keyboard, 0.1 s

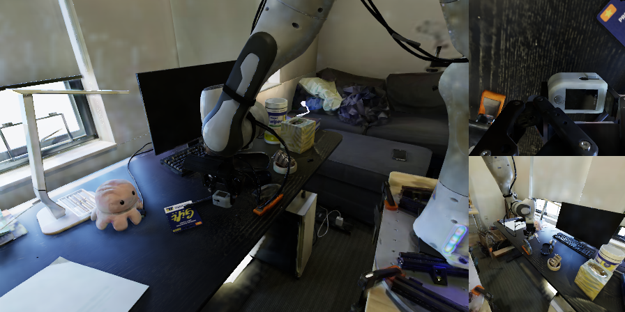R -59 456 635, -3 100 1, -90 -3 43, 61. Camera 506, -2 44 90, 100 5 0

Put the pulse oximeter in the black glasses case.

> d10 r1 w23 q3 x40
